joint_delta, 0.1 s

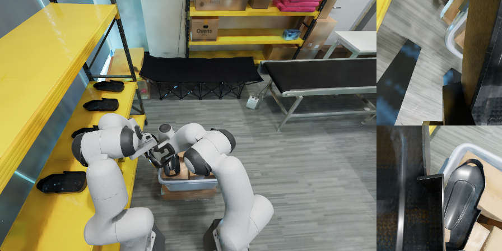R joints 35 37 1 -113 -3 158 50, 517 122 104, 12 7 -99, 55 -83 0, 2. L joints 7 28 -2 -124 -19 121 26, 457 249 109, -43 -33 -84, 62 -79 -1, 3. Camera -124 2 1157, 63 -3 -78, -3 -100 2

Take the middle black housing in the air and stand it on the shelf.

R501500500500500500501539 L500501499500497502501497
